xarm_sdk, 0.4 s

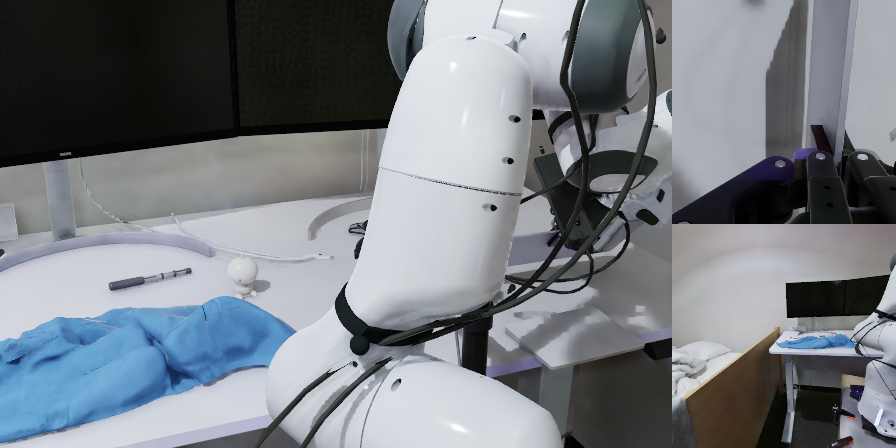R 620 -326 91, 64 21 -74, 70 23 68, 7. Camera -534 81 567, 93 -5 -36, -5 -100 0
arm.set_servo_cartesian([619.5, -326.3, 91.4, 137.5, 0.0, 108.0])
arm.set_gripper_position(65)

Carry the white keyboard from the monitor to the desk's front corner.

arm.set_servo_cartesian([623.7, -327.5, 89.2, 137.3, 0.0, 108.1])
arm.set_gripper_position(0)
